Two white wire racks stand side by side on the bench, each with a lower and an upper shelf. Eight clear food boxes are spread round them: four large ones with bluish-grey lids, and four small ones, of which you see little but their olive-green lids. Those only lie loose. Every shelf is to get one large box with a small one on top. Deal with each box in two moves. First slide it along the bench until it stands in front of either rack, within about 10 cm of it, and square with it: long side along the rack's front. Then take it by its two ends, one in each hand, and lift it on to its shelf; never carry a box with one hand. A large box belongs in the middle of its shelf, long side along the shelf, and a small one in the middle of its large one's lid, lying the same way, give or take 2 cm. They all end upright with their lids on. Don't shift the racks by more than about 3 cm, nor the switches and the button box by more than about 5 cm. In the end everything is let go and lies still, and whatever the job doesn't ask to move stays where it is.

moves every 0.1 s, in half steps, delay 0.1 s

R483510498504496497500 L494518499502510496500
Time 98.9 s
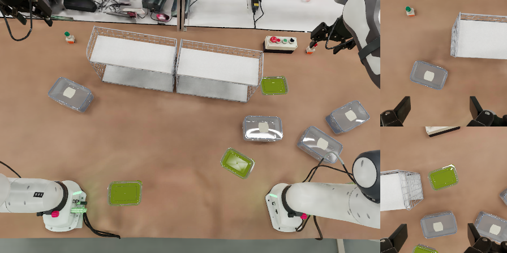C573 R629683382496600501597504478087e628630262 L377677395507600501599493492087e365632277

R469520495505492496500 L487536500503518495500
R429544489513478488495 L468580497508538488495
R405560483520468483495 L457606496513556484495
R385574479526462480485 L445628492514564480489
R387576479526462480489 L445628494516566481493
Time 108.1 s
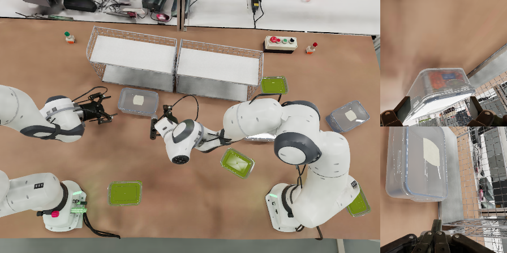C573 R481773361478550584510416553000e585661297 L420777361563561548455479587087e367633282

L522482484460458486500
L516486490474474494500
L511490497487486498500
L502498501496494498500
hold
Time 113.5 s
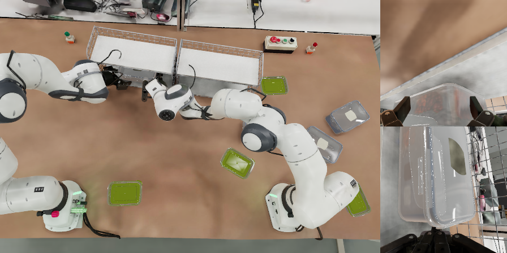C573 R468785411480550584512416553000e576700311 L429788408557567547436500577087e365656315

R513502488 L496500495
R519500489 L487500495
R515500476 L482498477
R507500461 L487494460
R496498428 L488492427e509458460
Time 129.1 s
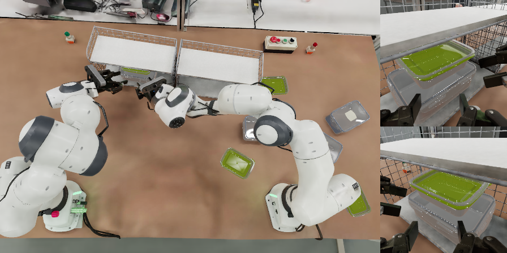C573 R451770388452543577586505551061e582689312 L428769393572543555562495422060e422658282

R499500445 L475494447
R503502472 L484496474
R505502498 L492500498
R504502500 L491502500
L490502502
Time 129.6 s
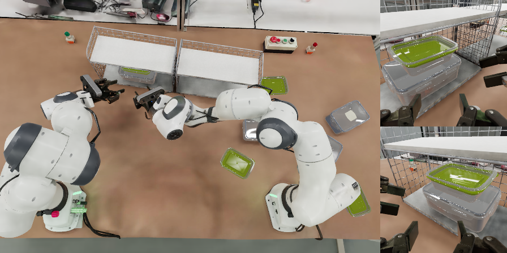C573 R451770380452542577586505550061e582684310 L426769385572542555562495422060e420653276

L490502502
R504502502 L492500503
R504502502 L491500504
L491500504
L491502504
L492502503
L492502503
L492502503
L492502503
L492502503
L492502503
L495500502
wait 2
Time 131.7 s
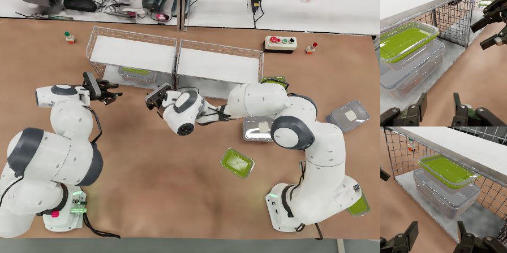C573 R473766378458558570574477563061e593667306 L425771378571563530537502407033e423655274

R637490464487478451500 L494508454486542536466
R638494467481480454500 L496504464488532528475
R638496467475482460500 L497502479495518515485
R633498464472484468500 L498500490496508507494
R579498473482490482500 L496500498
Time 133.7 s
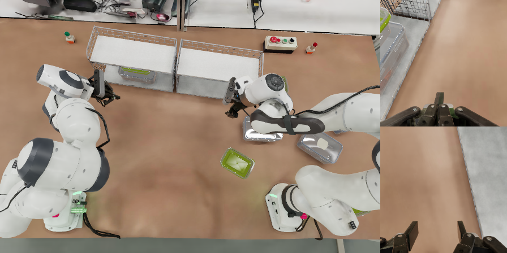C573 R564766353473596508527500596061e650639277 L424772370561579507512500401000e426657270

R634502463494480520500
R626504459498478517500
R626506461503480515500
R631504463505480516500
R632506466508484515500
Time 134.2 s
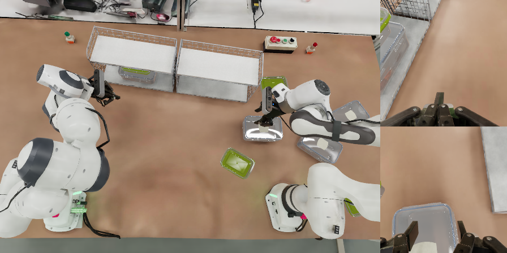C573 R599769343458591500510505599061e682651258 L424772370561579507512500401000e426657270

R633510464507486513500
R631514468505490507500
R628514469503494504500
R602512480
R576508487
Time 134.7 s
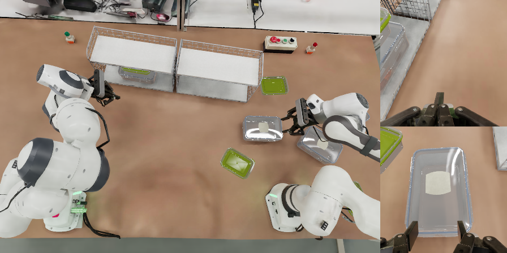C573 R632773334452588499504503600061e693663233 L424772370561579507512500401000e426657270

R533502497
R513498505e506512492
R500496504
R502496505
R504498505
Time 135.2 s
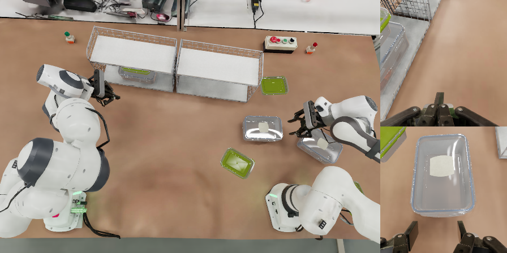C573 R636774333452588499503503600061e694665229 L424772370561579507512500401000e426657270

R504498505
R503498504
R503498504
R503498504
R503496504
R503498504
hold
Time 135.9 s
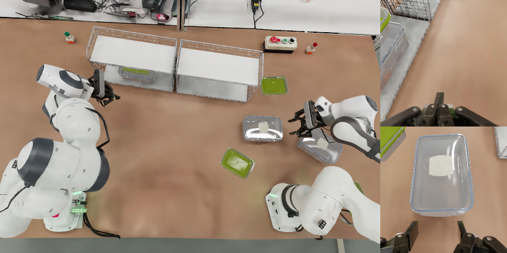C573 R636773334452588500503502600061e694666229 L424772370561579507512500401000e426657270

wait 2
R500510500
R502518501
R501544503
R502562505502500496500
R499572506
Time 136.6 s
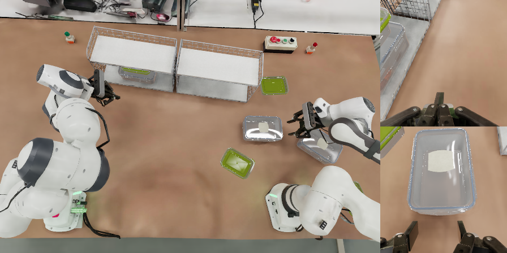C573 R636781333452588499503502600061e695666233 L424772370561579507512500401000e426657270

R496566507
R486546506
R473530504
R453510499501506498500
R445504492499512497500
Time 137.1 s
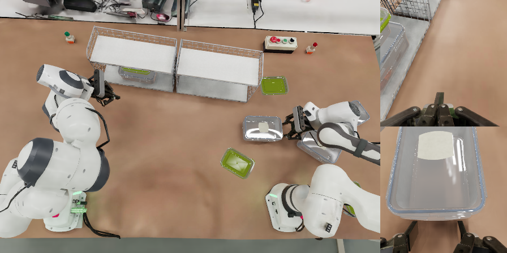C573 R630791334453588500504502600061e696666245 L424772370561579507512500401000e426657270

R429500486498518495500
R420500486496522494500
R406500495496520494500
R404500503496518494500e455460596
R402502515499510497500e454474607
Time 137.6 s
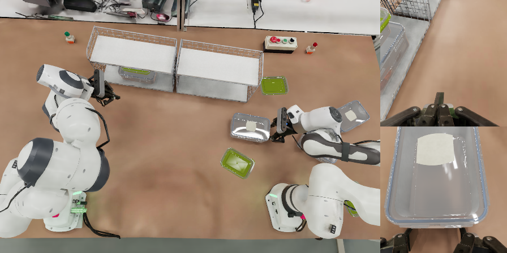C573 R609791332457590505521505598061e688657260 L424772370561579507512500401000e426657270

R402502520503504499500
R406504526505502503500
R403504527507502504500
R403504527507502504500
R405504528507502504500
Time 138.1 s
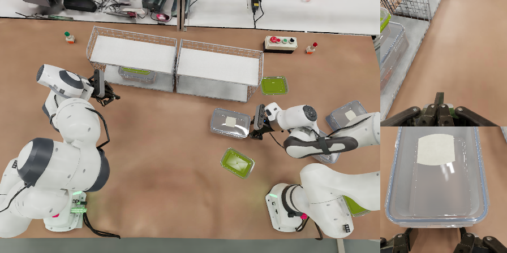C573 R583791337455589509522502597061e672653285 L424772370561579507512500401000e426657270

R404500530e397490575
R402500529e403498563
R406502531
R404502530
R400500525
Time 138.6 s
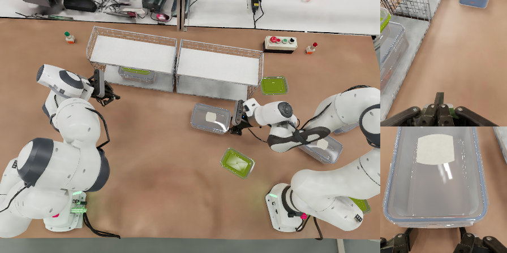C573 R558792343454588510522500597061e648652302 L424772370561579507512500401000e426657270

R402498529
R402500529
R402502529
R400502528
R400500528
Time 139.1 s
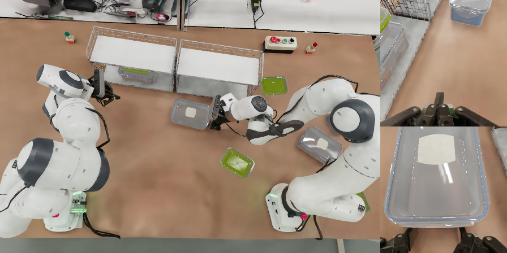C573 R532792349454588511522500597061e630656309 L424772370561579507512500401000e426657270

R402500529
R402500529
R402500529e440530517
R400500528e437532513
R400500528
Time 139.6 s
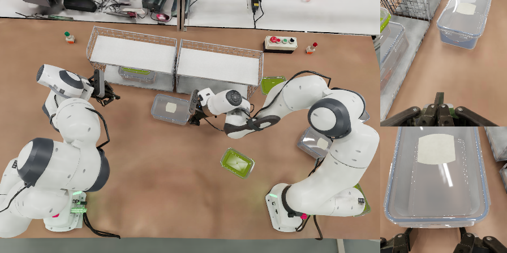C573 R507792355454588511523500597061e617664315 L424772370561579507512500401000e426657270

R402500529
R417500532500496500500
R425498529500492500500
R442496526498490499500
R453498526498490499500
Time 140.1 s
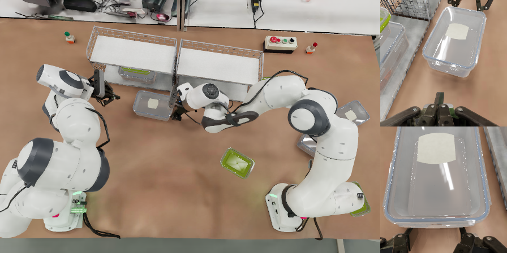C573 R487792361455589509518500598061e607674318 L424772370561579507512500401000e426657270

R472498515500492500500
R486496511
R511496501501500503493
R527494500501502503493
R532492498502512510475
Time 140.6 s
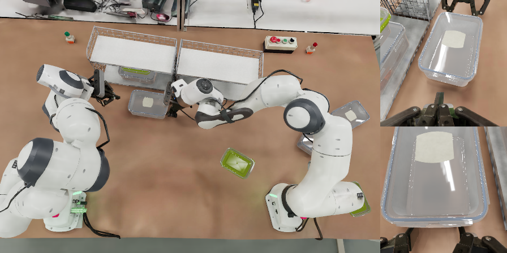C573 R485793363454589507515500599054e605677319 L424772370561579507512500401000e426657270

R525490499504520513480
R510490498507524517460
R502490501507526517467
R500488504505522516469
R503492504504518513479
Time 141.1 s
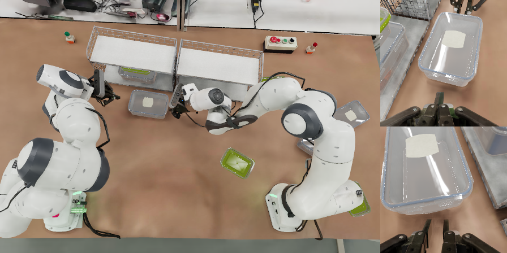C573 R488790363445581520534500594012e601670314 L424772370561579507512500401000e426657270

R504496505503510508488
R501494503503504504500
R500494500
R503494504
R501496503
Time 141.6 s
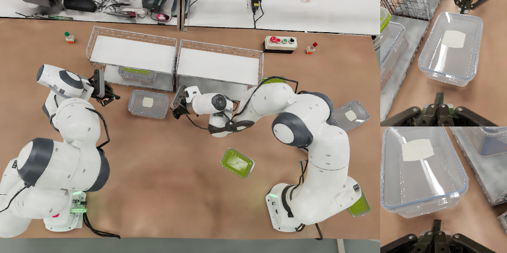C573 R489790363444579523538500592000e595668310 L424772370561579507512500401000e426657270

R501496503
R501494503
R501494503
R501494503
R499496502
R499496502
R499496502
R499496502
R499496502
R500496500
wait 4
L504510500
R501498498 L509520500
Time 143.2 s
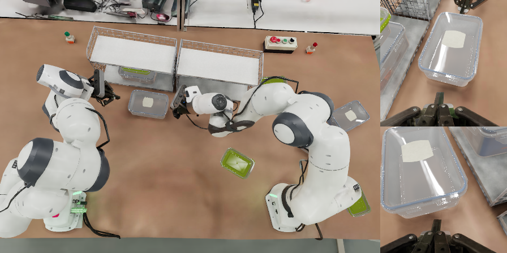C573 R489790364444579524539500592000e595668310 L425772370561579507512499401000e427659271

R500498496 L518544505
R499496493500502500500 L523562507
R495498493 L529568508
R491498495 L529562510
R485500503 L531536509
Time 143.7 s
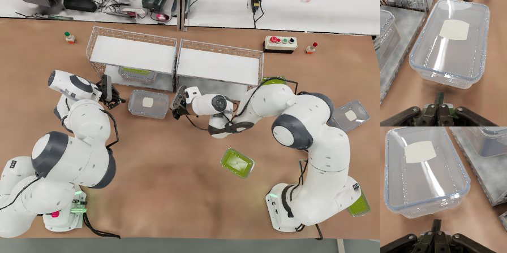C573 R488789362444579524539500592000e594667309 L431786370561579506512499401000e430664274

R480502512 L531520509
R474504511 L528504507
R475506510 L523502503
R483502507 L516502499
R486500506 L514500498
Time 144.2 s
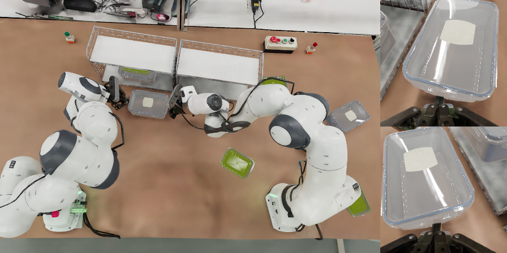C573 R484790364444579524540500592000e593669309 L436789372560579507512500401000e432667274

R486488502 L515488497
R483478503 L515478497
R474442502 L506442496
R468410502 L497412496
R461380502 L489380495498502495500
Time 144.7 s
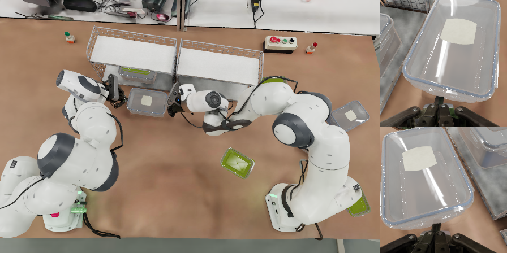C573 R481781365444579524540500592000e596666309 L433780373559580508513501401000e430663271

R457374501 L488372494498502495500
R454374501 L485372495
R455376504 L486374493
R455376504 L484376492
R454376506 L486374493
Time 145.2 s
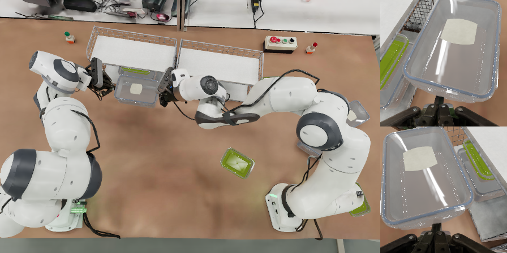C573 R473750366445580525540499592000e605657305 L425749374560580509513501401000e422651263

R461398505 L492396494
R468420502 L498420495e474476476
R479460501 L510462494e480484486
R486482502 L517484493
R488496501 L519500494
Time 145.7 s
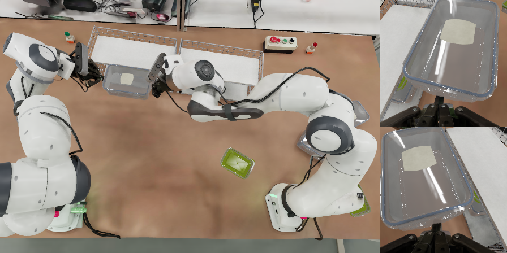C573 R469734367445580524540499592000e606654303 L420733374560580508512500401000e417647258

R488494501 L519500494
R487492500 L518498496
R487492500 L518496496
R487490500 L518496496
R487490500 L518496496
R487492500 L518496496
R487492500 L518496496
R487490500 L518496496
R487492500 L518496496
R487492500 L518496496
R487490516 L519496512
R486490531 L517496529
R484490571 L515496568
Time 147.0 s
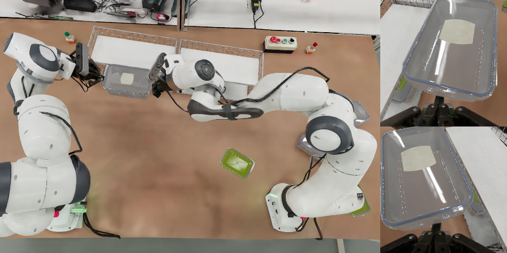C573 R469734369445580524540499592000e606656305 L420733376559580508512501401000e416647263

R482492596 L514496597
R481492616 L511494615
R481494616 L511494615e466512606
R483496608 L513498607e475524597
R486498603 L514500604
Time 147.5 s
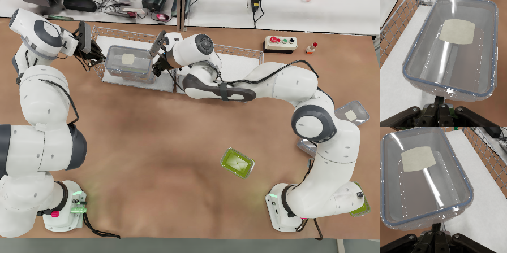C573 R468734396444580524540500592000e601670314 L420733403560580508512501401000e411650283

R490506585 L517508585
R495512572 L524514573
R494514546 L524514546
R493514530 L521512529
R490512511 L518510509
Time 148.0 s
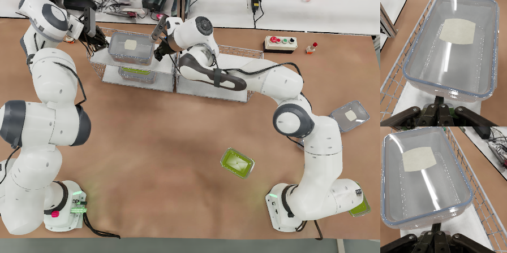C573 R468738412445580524539500592000e595683318 L420738419560580507512500401000e409658299

R491510504 L519508503
R493504501 L516500499
R496500500 L512498499
R506498496 L500498500
R519498494 L490498502
